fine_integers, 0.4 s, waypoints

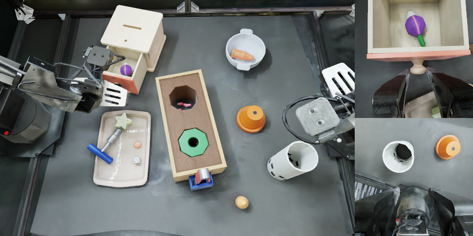R -73 -280 221, 0 1 -100, 93 37 1, 45. L 90 213 55, 56 -14 -82, -24 -97 0, 24. Camera -249 1 696, 37 4 -93, 2 -100 -4
-7336,-27975,22125,-17552,-25978,-182,4454,8996,21327,5528,29031,-3578,9137,2426

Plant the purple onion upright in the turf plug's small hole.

-7352,-27957,22122,-17571,-25962,-180,4436,8828,21402,5562,29022,-3578,9121,4582
